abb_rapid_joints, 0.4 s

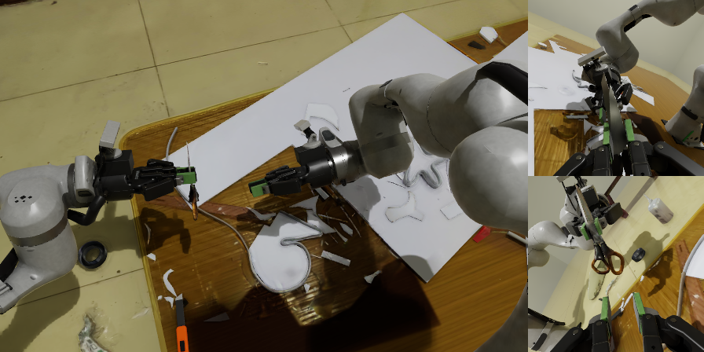R joints -3 25 2 -129 86 95 -108, 489 -33 168, 1 99 -10, 71 -8 -70, 30. L joints -103 -72 103 -123 -19 125 83, 520 96 237, -13 -99 -8, -86 7 50, 18. Camera 80 67 936, 49 -14 -86, -28 -96 0
T_ROB_R: MoveAbsJ [-2.9,25.4,1.5,-129.2,86.3,95.1,-108.4], vmax, fine, tool0;
T_ROB_R: g_MoveTo 30.1;
T_ROB_L: MoveAbsJ [-103.5,-71.8,103.2,-123.1,-18.5,125.0,83.1], vmax, fine, tool0;
T_ROB_L: g_MoveTo 18.5;

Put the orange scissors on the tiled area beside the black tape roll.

T_ROB_R: MoveAbsJ [-4.5,25.4,0.0,-128.6,83.4,93.3,-107.9], vmax, fine, tool0;
T_ROB_R: g_MoveTo 86.8;
T_ROB_L: MoveAbsJ [-95.6,-57.5,102.6,-122.1,-0.6,115.1,82.6], vmax, fine, tool0;
T_ROB_L: g_MoveTo 0.2;
